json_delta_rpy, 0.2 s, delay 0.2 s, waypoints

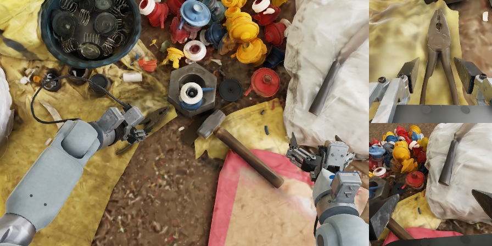R 419 -197 254, 80 15 -57, 17 -99 -3, 101. L 412 234 11, 47 -36 -81, -62 -79 -1, 51. Camera 115 43 1222, 26 6 -96, 23 -97 0

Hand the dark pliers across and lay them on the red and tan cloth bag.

{"left": {"position": {"x": 3.5, "y": -1.1, "z": 0.3}, "rotation": {"roll": 0.0, "pitch": 0.4, "yaw": 0.0}, "grip": 0.49}}
